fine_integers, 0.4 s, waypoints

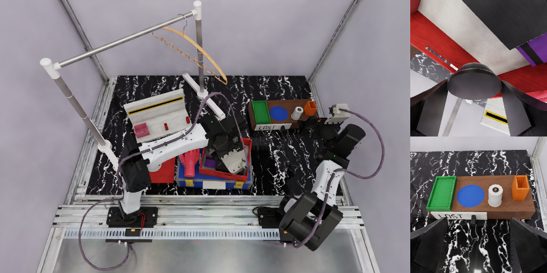R 324 -406 218, 98 11 -19, 10 -99 -7, 85. L 253 -56 168, 21 -25 -95, -47 83 -32, 68. Camera -171 12 947, 50 0 -86, 0 -100 0
32382,-40634,21835,-23338,-404,-19200,8465,25345,-5559,16834,-7681,28680,-4441,6817

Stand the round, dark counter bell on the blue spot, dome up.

30852,-34325,25210,-21918,-4206,-18179,8552,23681,-6793,18759,-6924,27905,-9101,5454
